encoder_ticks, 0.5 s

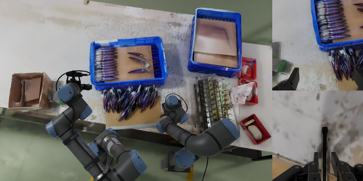R joints -54 -92 -143 -35 90 95, 351 -210 18, 0 0 -100, -87 -50 0, 23. L joints -44 -53 -109 -84 70 40, 375 366 450, 52 3 -86, 2 -100 -2, 88. Camera -122 2 1629, 38 2 -93, 6 -100 0
1437,1004,421,1646,3071,3134,23,1542,1447,803,1097,2843,2498,88

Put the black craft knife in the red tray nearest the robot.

1438,999,420,1654,3071,3135,0,1542,1447,803,1097,2843,2498,88
